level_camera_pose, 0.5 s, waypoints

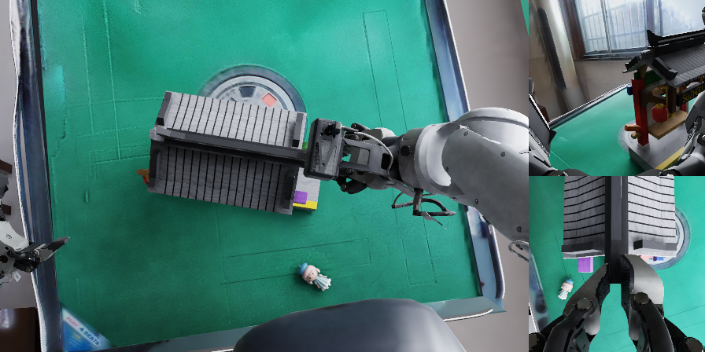R 77 792 165, -70 70 15, 17 -4 99, 9. L -333 831 102, 65 -42 64, 74 13 -67, 120. Camera 1147, 0 98 17, 100 0 0
R519698291430570515517496599009 L417708275565458564574513433120

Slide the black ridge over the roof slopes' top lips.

R514698292430570515516495599000 L417708275565458564574513434120
